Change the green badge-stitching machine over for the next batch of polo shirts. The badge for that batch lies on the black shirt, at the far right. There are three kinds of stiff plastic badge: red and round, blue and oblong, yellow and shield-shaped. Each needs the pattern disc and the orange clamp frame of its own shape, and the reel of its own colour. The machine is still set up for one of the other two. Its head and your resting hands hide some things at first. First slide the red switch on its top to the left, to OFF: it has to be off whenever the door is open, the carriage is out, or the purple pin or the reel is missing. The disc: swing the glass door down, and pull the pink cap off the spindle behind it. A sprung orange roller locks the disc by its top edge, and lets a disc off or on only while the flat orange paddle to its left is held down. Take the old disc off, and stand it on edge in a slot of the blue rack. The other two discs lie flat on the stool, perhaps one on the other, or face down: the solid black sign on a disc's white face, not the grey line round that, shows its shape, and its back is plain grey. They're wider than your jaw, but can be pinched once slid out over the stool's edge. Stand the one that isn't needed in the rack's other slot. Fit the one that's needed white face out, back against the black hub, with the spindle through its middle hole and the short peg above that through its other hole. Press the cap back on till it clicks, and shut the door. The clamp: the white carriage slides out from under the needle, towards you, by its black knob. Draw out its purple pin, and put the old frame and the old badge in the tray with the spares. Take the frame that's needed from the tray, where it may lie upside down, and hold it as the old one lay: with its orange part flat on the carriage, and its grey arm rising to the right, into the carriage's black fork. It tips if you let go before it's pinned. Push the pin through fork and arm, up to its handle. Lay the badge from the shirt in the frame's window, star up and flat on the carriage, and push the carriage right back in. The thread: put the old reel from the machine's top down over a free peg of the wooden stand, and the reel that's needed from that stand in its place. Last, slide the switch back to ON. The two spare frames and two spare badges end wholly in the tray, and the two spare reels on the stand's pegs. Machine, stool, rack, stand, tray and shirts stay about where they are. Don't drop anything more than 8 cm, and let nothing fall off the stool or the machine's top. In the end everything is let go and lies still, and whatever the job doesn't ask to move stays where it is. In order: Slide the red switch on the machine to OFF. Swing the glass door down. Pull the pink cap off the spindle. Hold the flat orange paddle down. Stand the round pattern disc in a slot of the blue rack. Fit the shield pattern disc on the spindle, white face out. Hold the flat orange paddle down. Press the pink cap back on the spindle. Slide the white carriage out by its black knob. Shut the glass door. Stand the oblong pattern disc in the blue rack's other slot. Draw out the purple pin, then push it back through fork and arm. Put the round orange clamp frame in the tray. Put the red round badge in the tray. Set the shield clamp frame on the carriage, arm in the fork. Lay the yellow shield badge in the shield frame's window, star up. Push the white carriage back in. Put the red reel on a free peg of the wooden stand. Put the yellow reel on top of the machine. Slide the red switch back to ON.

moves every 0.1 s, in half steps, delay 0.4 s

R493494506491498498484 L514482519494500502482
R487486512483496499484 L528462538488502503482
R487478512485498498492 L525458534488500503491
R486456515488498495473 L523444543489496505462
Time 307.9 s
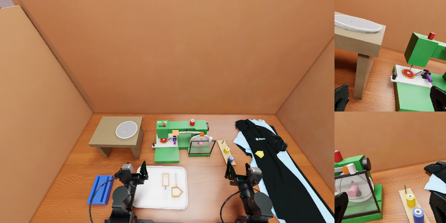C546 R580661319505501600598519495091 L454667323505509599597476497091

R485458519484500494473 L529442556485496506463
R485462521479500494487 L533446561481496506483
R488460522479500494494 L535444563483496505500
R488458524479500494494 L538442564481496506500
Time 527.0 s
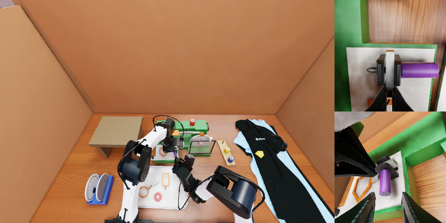C546 R511696340477535591583555500037 L500698356520598502500502400019

R589498484478508504505 L505458511513498494500
R559496483487504506500 L505458511513498494500
R559500481485502506511 L505450511515498494500
R569508478478502504511 L506446513515498494500
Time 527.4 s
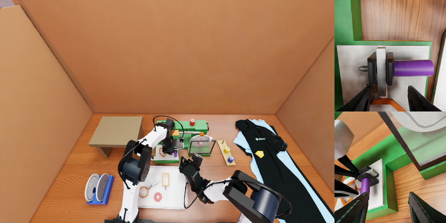C546 R522694340483541590583555490048 L499699355520598501500501400042

R586506479476506503506 L504442513517498493500
R553500480487500504500 L504448513515498494500
R545492485489498505500 L504454513513498494500
R555492488484500503500 L503460512511498495500
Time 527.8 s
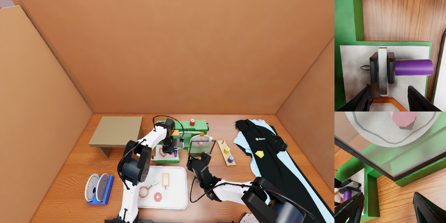C546 R535693341488550586582554481058 L499698355520598502499502400042

R570480498484502503500 L505462511511498495500
R538470503493498506500 L505462511511498495500
R533466507495496506500 L496466493513500496500
R546476501488498503500 L484472473516500499500
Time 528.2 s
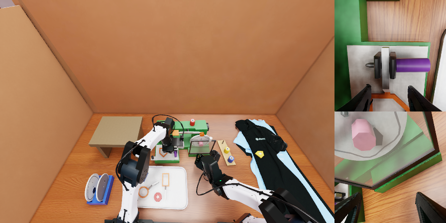C546 R547693341492558581580552470061 L500696356521598504500504400042

R567478501486502502500 L474486453514500504500
R540474503494498502500 L475498464508498506500
R538474503494496502500 L469496474509494504500
R551482502488498501500 L464492477512490499500
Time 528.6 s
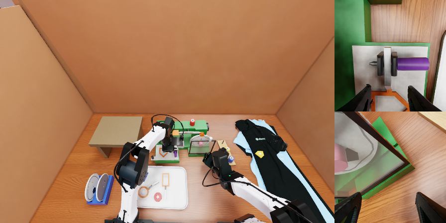C546 R558692341495567574578550461061 L499693355523597508500508400042

R570482503484502501500 L457484473513488496500
R543486504490498501500 L464484484510488497500
R541492505487496500500 L466488489506484492500
R551494502484498501500 L468496491504480486500
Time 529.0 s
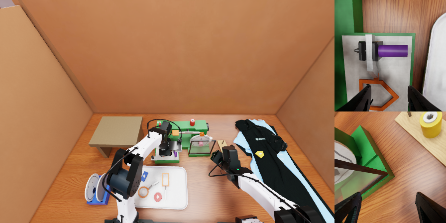C546 R570691341497574568575546453061 L496692349523597513500514401042

R570492504481502499500 L464496485503476480500
R547490505489498499500 L476494488499480484500
R545490505487496500500 L480492487499480482500
R553492503483498499500 L477494486500480479500
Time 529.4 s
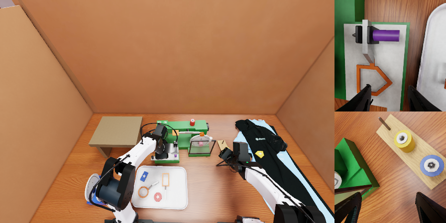C546 R581689342500580560573541445061 L490690346525595520505520402042

R569492509481502499500 L470492482501476477500
R548492507489500497500 L480492487501482481500
R548494507487500498500 L483492486501482481500
R556494505482500497500 L481496485500480479500
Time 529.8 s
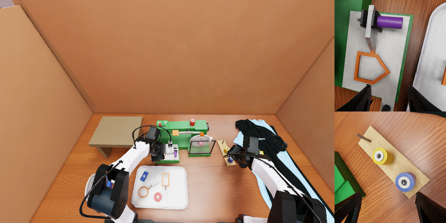C546 R593689343502586551570536438061 L485689344530592525516521404042

R574496510480504497500 L473494481500478477500
R554496507486502496500 L480494487500482479500
R555496509484502496500 L481494487500482479500
R560496507480502495500 L479494485500480477500
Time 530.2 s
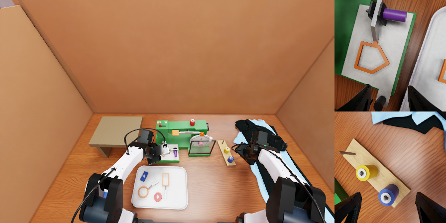C546 R604688344503591542568529432061 L481688342536588530527521406042

R579498512477506494500 L474494483499478475500
R556500506484504494500 L482494489500482479500
R557500508484504494500 L484494488500482479500
R563498509480504495500 L480494487500482477500
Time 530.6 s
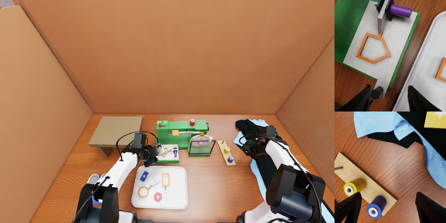C546 R615687346503594533565523428061 L476687340541584536538520410042

R580500516477506494500 L473494485500478473500
R557502508483504492500 L482494489500484479500
R555504509483504492500 L477494486499482475500
R555500509480504495500 L471492488500478471500
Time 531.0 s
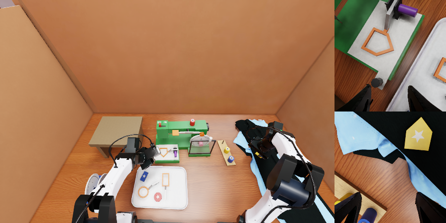C546 R626687348504597524562516423061 L472685338545579542549518414042

R551502512484504494500 L474492489500480473500
R537516506488502495500 L476490490502480470500
R519518501490500495500 L473488493502478470500
R510516499491500496500 L473490493500480473500
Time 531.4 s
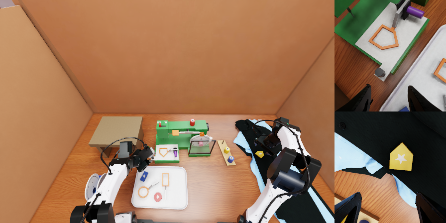C546 R637688351505599514559508420061 L467684336548573548559514421042

R503520495491500498500 L482488497501486477500
R498524494493498498500 L490488501501490481500
R496524495495498497500 L493488504502492485500
R496528493493498498500 L493488504500494487500
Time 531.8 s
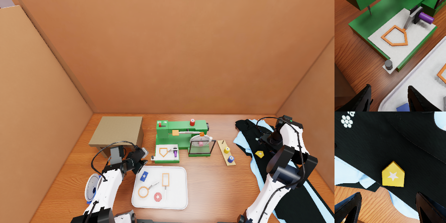C546 R644690353507599510557504418061 L460682335550566556570508429042

R490534486490500501500 L491488505501494489500
R489538484490500501500 L492488507501494489500
R489542482490500501500 L490486509501494489500
R487536483488500503500 L494488508502494491500
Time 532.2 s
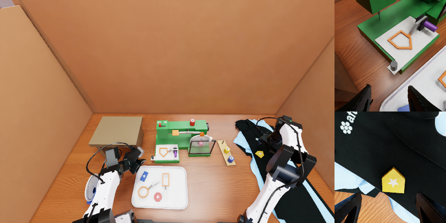C546 R646691355508599511557504418061 L458680336551561560574504433042

R486528481488500503500 L496490507502496493500
R487522483490500501500 L497492505
R487520485490500501500 L497494505
R487518483490500501500 L497494505
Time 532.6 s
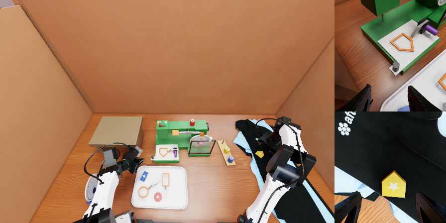C546 R646693355508599511557504418061 L457679336551559562576502435042

R487518485490500501500 L497494505
R488516487492498500500 L499496502
R490510493 L499496502
R493504496
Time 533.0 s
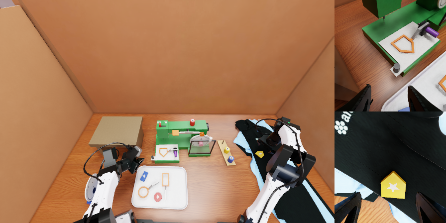C546 R646694355508599510557504418061 L456679336552558563576501436042

hold
R497498503
R497498503
R497498503
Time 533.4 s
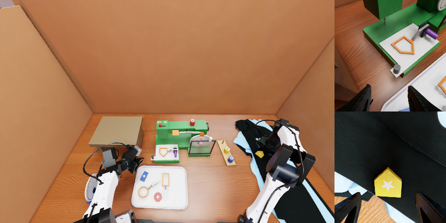C546 R645697352507600506557501418061 L456678337552558563577500436042

R497496503
R497496503
R497496503
R499496502
R501496502
R501496502
R501496502
R501496502
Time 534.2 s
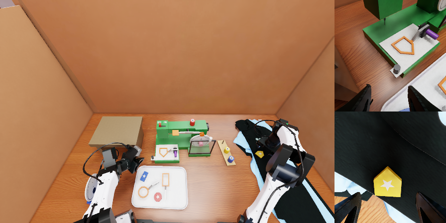C546 R645697352507600506557500418061 L456678337552557563577500436042

R498496507505500494500
R495496512509500487500
R492502509508502483500
R497500505507504481500
R504514499506508484500
R507534490500510485500
R507524488497508490500
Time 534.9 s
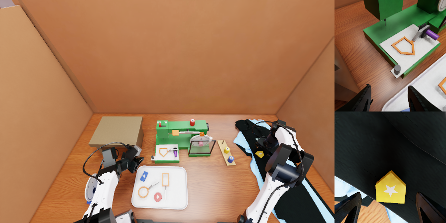C546 R644701354511599508559500419061 L456678337552557563577500436042

R505504490498506494500
R506492498501506496500
R506490498501506496500
R506490498501504496500
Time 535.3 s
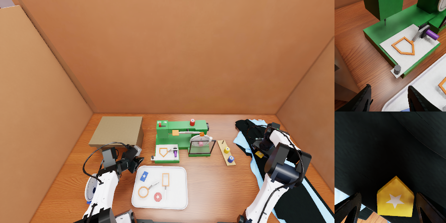C546 R644706354518598509558497418061 L456678337552557563577500436042

R506490498
R506492498
R506490498
R504492499501502498468
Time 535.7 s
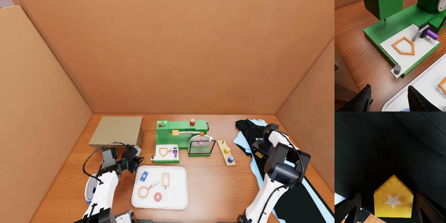C546 R644707353519598508557496418061 L456678337552557563577500436042

R502492501502502499468
R502494501502500499485
R501496502502500501492
R501496502502500501492
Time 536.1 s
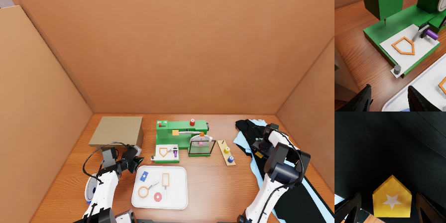C546 R644707353520598508556495417053 L456678337552557563577500436042

R501498502502500501492
R504472507504500499490
R508446514506500498490
R508444514508508498490
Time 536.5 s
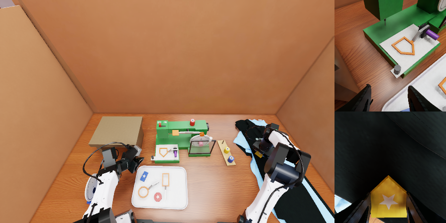C546 R644706353521598508556495417039 L456678337552557563577500436042

R513452521512514497490
R508480514508528500490
R505502509505536503490
R504508507503532503490
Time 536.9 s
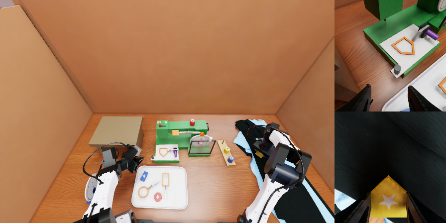C546 R644704352520598507555495417039 L456678337552557563577500436042

R504510507503536503490
R504512507503542503490
R504516507505548503490
R504518507505552503490
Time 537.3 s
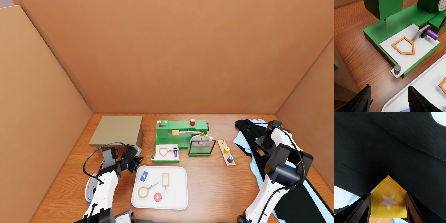C546 R645700353521597509545498411039 L456678337552557563577500436042

R502522506503554503490
R500522508503556503490
R500526508503556503490
R500530506501556504490
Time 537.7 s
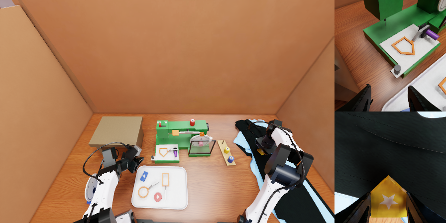C546 R645698353522597508522503403039 L456678337552557563577500436042

R500530506501556504490
R502528506503556503490
R502528506503556503490
R502526506501556504490
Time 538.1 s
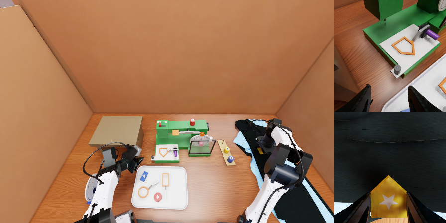C546 R645698353523597506499507400039 L456678337552557563577500436042

R502528506501556504490
R500530506503554503490
R499532504501546504490
R499534504499538504490
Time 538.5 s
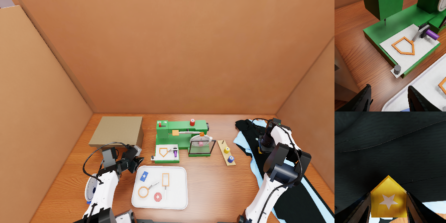C546 R645698353523597504471510405039 L456678337552557563577500436042

R499538504497526503490
R496544501496514501490
R496546499494508502490
R492550494492504502490
